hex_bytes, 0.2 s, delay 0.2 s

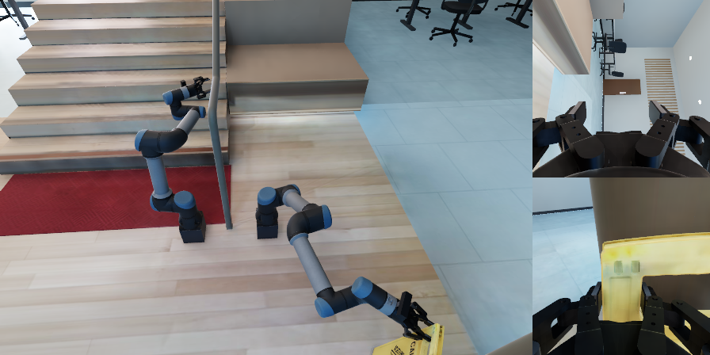R 596 1137 338, 84 26 -47, -50 5 -86, 39. L -377 907 1755, 80 0 60, 0 -100 -1, 72. Camera 1700, 0 71 70, 100 0 0

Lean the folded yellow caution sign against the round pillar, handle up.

8007FE7FC80080B802FEA80080080080080080026F
